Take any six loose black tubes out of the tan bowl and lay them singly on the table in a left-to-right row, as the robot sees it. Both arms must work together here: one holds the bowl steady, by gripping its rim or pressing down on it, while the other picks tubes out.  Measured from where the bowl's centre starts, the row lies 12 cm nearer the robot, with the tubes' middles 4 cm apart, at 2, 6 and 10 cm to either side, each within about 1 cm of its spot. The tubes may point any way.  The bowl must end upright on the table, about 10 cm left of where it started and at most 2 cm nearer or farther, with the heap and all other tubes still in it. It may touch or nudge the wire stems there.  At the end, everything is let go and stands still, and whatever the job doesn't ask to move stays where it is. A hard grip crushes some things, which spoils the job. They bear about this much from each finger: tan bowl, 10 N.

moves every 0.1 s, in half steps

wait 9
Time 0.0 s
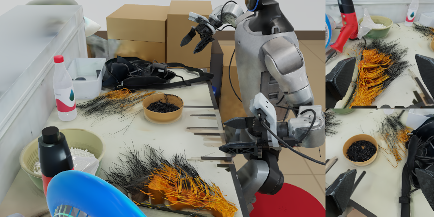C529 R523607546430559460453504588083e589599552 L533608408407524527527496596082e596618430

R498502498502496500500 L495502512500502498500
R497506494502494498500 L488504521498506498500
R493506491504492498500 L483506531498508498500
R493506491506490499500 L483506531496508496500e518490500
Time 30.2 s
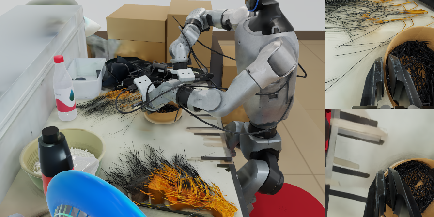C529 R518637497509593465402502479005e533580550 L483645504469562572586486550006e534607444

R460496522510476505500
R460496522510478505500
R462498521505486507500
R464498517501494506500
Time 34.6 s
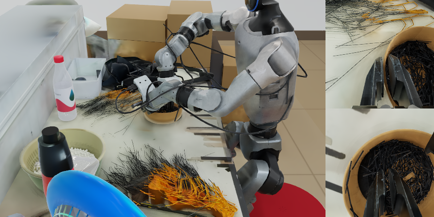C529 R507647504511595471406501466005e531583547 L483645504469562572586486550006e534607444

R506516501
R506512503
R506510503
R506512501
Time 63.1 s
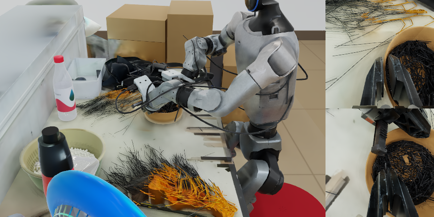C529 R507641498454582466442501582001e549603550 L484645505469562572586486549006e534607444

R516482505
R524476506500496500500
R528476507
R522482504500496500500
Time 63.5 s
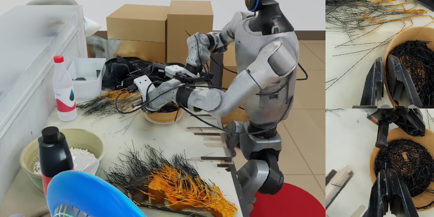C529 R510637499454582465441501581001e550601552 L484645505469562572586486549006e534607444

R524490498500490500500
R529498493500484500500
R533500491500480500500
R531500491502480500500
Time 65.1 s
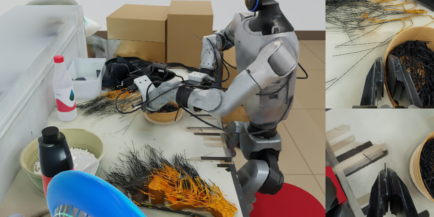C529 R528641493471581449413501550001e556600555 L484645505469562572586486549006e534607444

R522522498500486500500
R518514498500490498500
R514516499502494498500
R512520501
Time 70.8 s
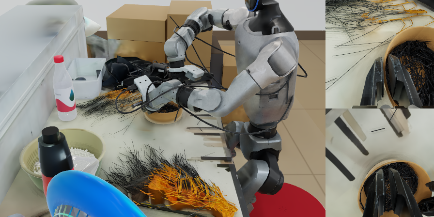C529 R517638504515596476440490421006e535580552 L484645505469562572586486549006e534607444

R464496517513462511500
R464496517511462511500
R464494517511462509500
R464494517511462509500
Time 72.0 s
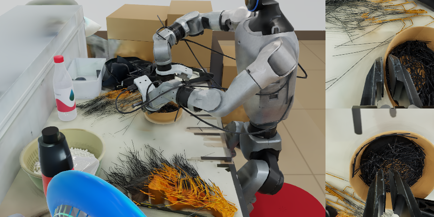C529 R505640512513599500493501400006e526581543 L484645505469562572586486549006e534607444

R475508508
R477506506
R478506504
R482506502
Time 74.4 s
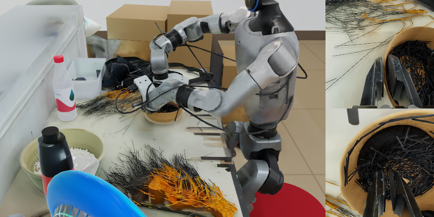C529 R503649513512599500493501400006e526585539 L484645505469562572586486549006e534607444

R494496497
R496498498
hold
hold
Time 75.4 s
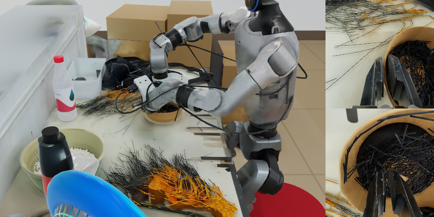C529 R502648513511599500492500400006e525585539 L484645505469562572586486549006e534607444

R502510502
R504512502
R504512504
R506512505
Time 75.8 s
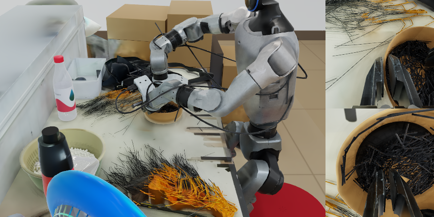C529 R502649513511599499492500400006e525586539 L484645505469562572586486549006e534607444

R506512505
R508510505
R506508505
R506508505
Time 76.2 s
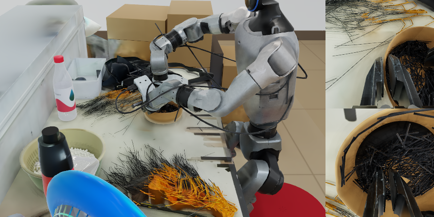C529 R502650513510599499492500400006e526586539 L484645505469562572586486549006e534607444

R508508505
R508508505
R506506505
R506506505
R506506503
R506506503
R506506503
R506504503
R506504503
R506504503
R506504503
R506504503
R504502502
R504500500
R504500500502500498495
R504500500500500498495
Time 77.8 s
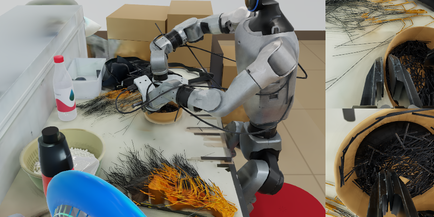C529 R502650513510599499492500400001e526586539 L484645505469562572586486549006e534607444

hold
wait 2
R502496500500498498508
R502490500
R502480500
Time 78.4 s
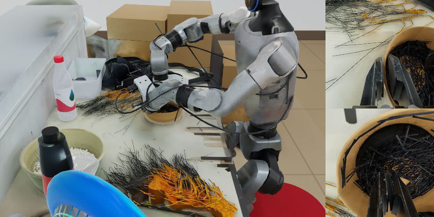C529 R503649513512599500492500400001e526585539 L484645505469562572586486549006e534607444

R498472500
R493464491
R492460483
R492464481
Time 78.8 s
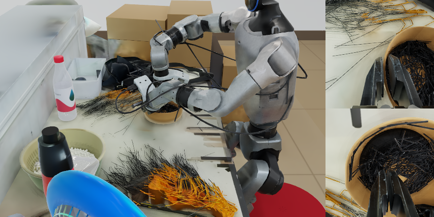C529 R504645513513599500493501400001e526584540 L484645505469562572586486549006e534607444

R491476487
R491484491
R488488495
R489490493
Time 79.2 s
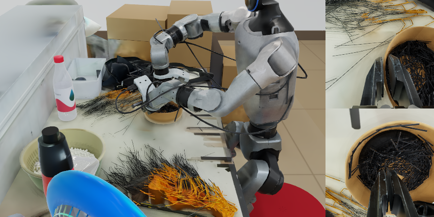C529 R504644512513599500493501400001e526583541 L484645505469562572586486549006e534607444

R488490495
R488490495
R490492495
R494494495
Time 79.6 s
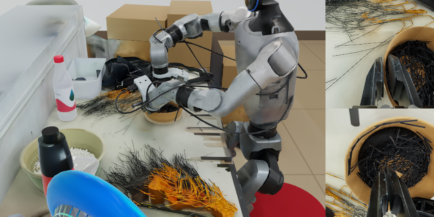C529 R503643512512599500493501400001e525582540 L484645505469562572586486549006e534607444

R496496498
hold
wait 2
R504488498
R506476499
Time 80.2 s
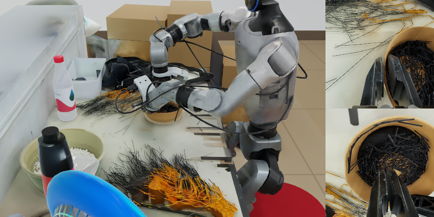C529 R502641512511599499493500400001e525582541 L484645505469562572586486549006e534607444

R510470497
R513470495
R521480492
R527490490
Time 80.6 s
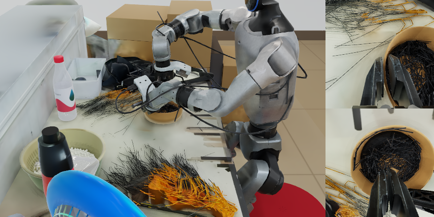C529 R504637512511599499492500400001e526579543 L484645505469562572586486549006e534607444

R533498489
R535500489
R527500490e505486509
R527502490e503484506
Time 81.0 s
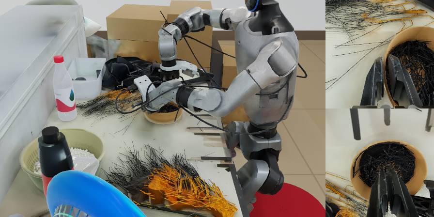C529 R509636510511599499493500400001e528578545 L484645505469562572586486549006e534607444

R533506493
R541508494
R539506492
R531506495
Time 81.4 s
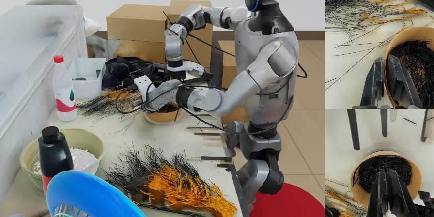C529 R515636508511599499493500400001e529576547 L484645505469562572586486549006e534607444

R529506495
R531506495
R537506493
R537506493
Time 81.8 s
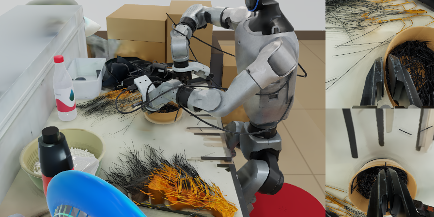C529 R520636506511599498492499400001e530576548 L484645505469562572586486549006e534607444

R528506497
R528510499
R530516499
R534518497e500502498
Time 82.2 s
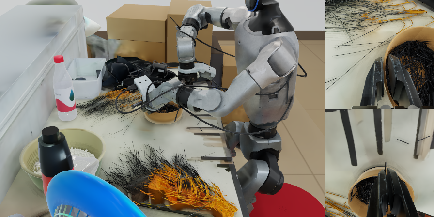C529 R524637506511599498492499400001e531577548 L484645505469562572586486549006e534607444

R535518495e498504498
R528516497
R522522498
R520526498
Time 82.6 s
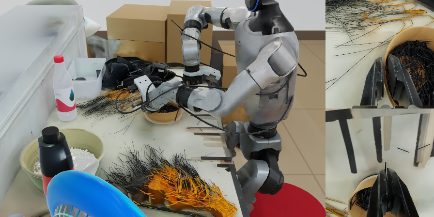C529 R527638505511599499492500400001e531577548 L484645505469562572586486549006e534607444

R522528498
R520526498
R520526498
R518522498
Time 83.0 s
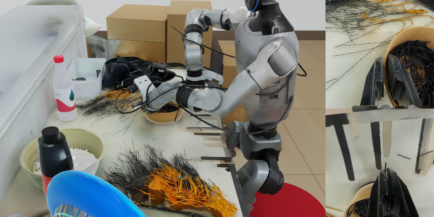C529 R530642504511599499492500400001e531580548 L484645505469562572586486549006e534607444

R514520499
R512520499
R512522501
R510520503
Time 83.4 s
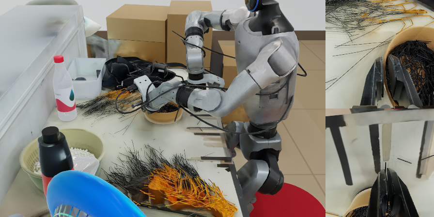C529 R531645504511599499492500400001e530582547 L484645505469562572586486549006e534607444

R510518503
R510518501
R510518501
R510518501
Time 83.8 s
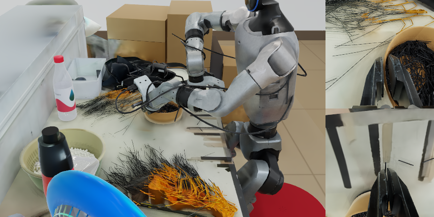C529 R531647504511599499492500400001e531583547 L484645505469562572586486549006e534607444

R510516501
R512516501
R510516503
R510516503
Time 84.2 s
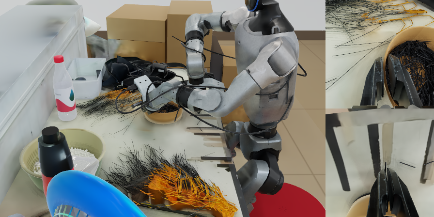C529 R531649504510599499491500400001e531584546 L484645505469562572586486549006e534607444

R510516501
R512516501
R512516501
R512512501
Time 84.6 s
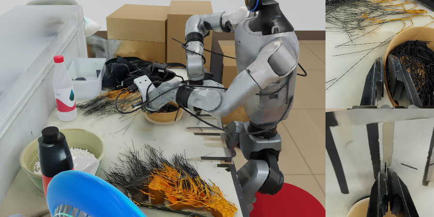C529 R531651504510599499491500400001e531585546 L484645505469562572586486549006e534607444

R512510501
R512506501
R512506501
R512506501500498498514
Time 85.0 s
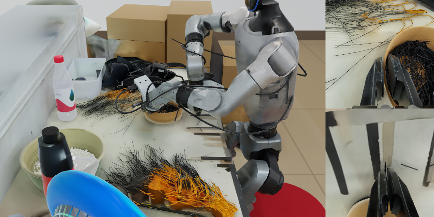C529 R531651504510599499491500400001e531586546 L484645505469562572586486549006e534607444

R512508501500498498514
R508506501500498498508
R504502500
hold
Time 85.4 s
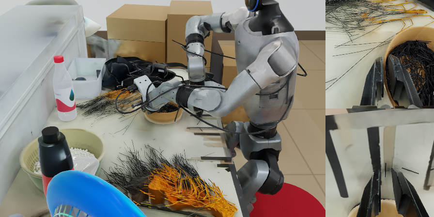C529 R532652504511599499492500400014e531586546 L484645505469562572586486549006e534607444

hold
R500490500
R500478502
R498466500
R496462500
R496466498
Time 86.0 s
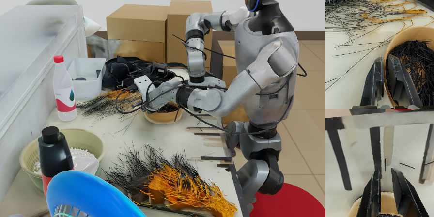C529 R532648504511599499492500400014e531584547 L484645505469562572586486549006e534607444

R492468501500496500500
R488470503
R484468504500494500500
R484468504
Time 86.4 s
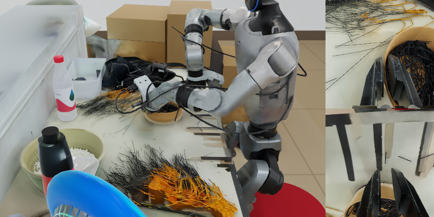C529 R530642505511599500496500400014e531580548 L484645505469562572586486549006e534607444

R484472504500496500500
R479478508500496500493
R473482510500496500493
R467484511
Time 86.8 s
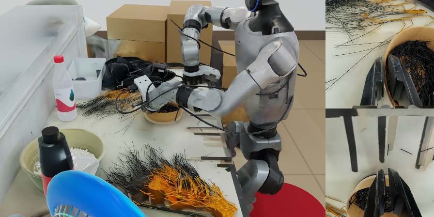C529 R527639506511599500499500400004e531577548 L484645505469562572586486549006e534607444

R467484509500496500500
R469486509
R469490509498496500500
R467494511
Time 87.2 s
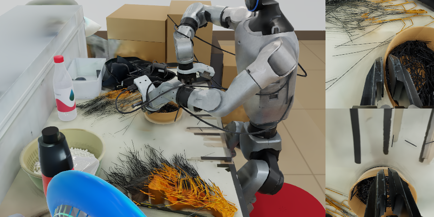C529 R522637509512599501502501400004e530575548 L484645505469562572586486549006e534607444

R463494511498496502500
R461494508
R463494507498496502500
R463494509
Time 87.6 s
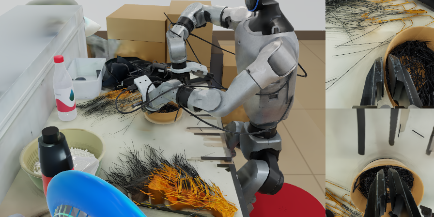C529 R517638511512599502504501400004e529575547 L484645505469562572586486549006e534607444

R461494508498496502500
R461494510
R459494510500496504500
R463494511
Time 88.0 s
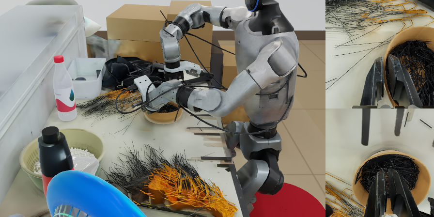C529 R512638513513599502508501400004e528575545 L484645505469562572586486549006e534607444

R461494508500496504500
R461496510
R459496512
R461494512498500502500
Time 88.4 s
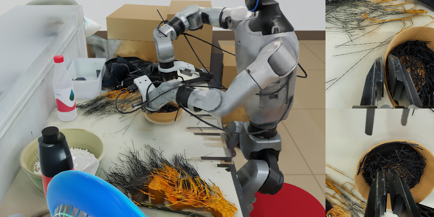C529 R507638514513599503510501401004e526576542 L484645505469562572586486549006e534607444

R461494510498498502500
R467500509
R473506508
R477508506
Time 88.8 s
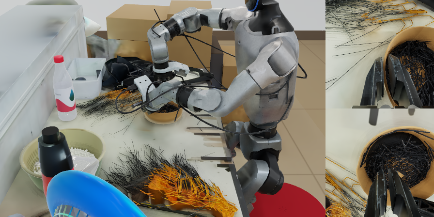C529 R503640516513599503512501401004e524577540 L484645505469562572586486549006e534607444

R482510504
R482508504
R484506502
R486502503
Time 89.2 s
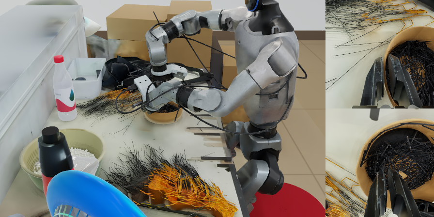C529 R502642516513599503512501401004e523579538 L484645505469562572586486549006e534607444

R488502501
R490504499
R492506499
R492504499
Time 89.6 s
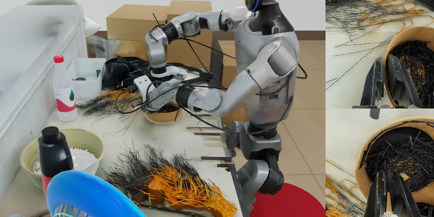C529 R501644517513599503512501401004e523580537 L484645505469562572586486549006e534607444

R490502499
R490504499
R490504499
R492504499
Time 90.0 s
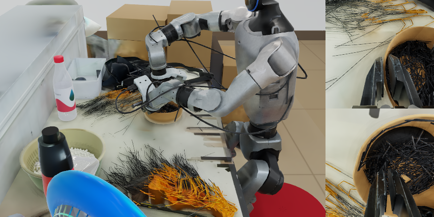C529 R501646517513599503512501401004e523581537 L484645505469562572586486549006e534607444

R492500499
R490502499
R490502497
R490504499
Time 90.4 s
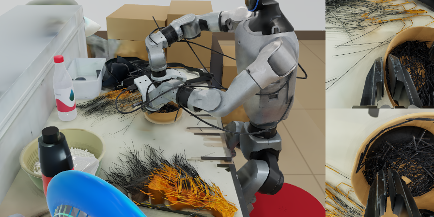C529 R501647516513599502512501401004e523582536 L484645505469562572586486549006e534607444

R492504499
R490502499
R490498499
R490496499
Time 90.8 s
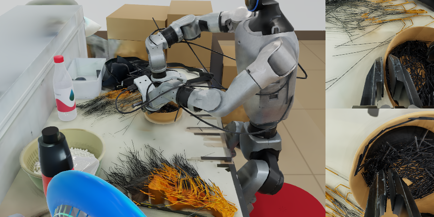C529 R501648516513599502512501401004e523582536 L484645505469562572586486549006e534607444

R490494499
R490494499
R492494499
R492494497
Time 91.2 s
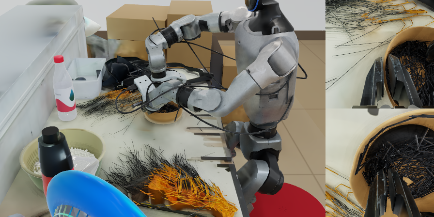C529 R501648517512599502512501401004e523582536 L484645505469562572586486549006e534607444

R494496497
R496496500
hold
hold
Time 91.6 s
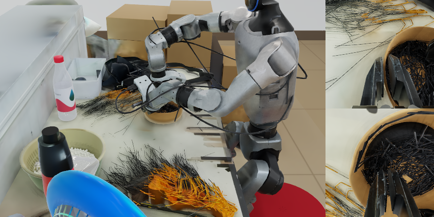C529 R500648516512599502511500401004e523582536 L484645505469562572586486549006e534607444

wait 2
R498502502
R498502504
R498504504
R500506502
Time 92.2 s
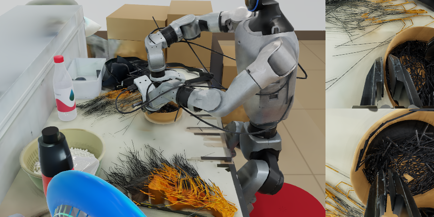C529 R500648517511599501510500401004e523582536 L484645505469562572586486549006e534607444

R502508500
R502508500
R504510500
R504512502
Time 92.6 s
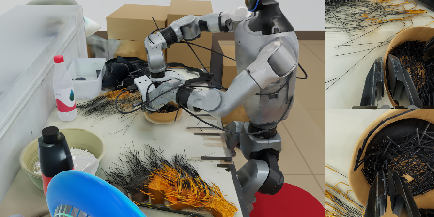C529 R500649516511599501511500401004e523582536 L484645505469562572586486549006e534607444

R504512502
R506512503
R506510503
R506508503
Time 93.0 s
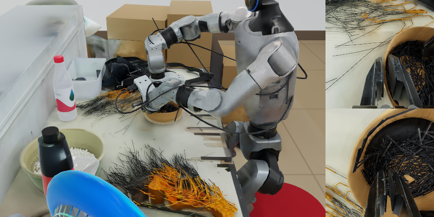C529 R500649516511599501511500401004e523583535 L484645505469562572586486549006e534607444

R506508505
R506508505
R506508505
R506506503
R506506503
R506506503
R506506503
R506506503
R506506503
R506504503
R506504503
R506506503
R506506503
R506504503
R504502502
R504500500
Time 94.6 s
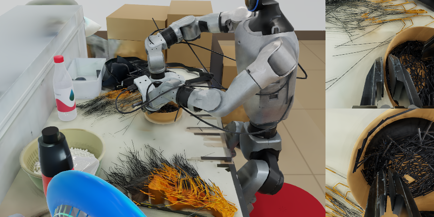C529 R500649516511599501511500401004e523583535 L484645505469562572586486549006e534607444

R504500500500500498496
hold
hold
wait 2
R502496500500500500508
